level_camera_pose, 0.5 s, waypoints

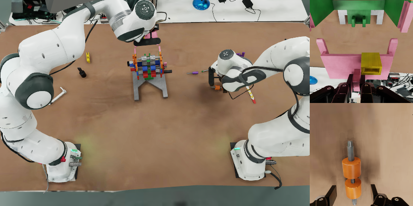R 451 1145 601, 26 96 -2, 8 0 100, 64. L -52 802 748, -6 87 49, -99 0 -12, 13. Camera 1172, 0 92 39, 100 0 0
R613786400526596498508500600064 L487700437494587549401500488013

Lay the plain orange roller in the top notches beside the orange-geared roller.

R613786400526596498508500600023 L487701437494587549401500488000
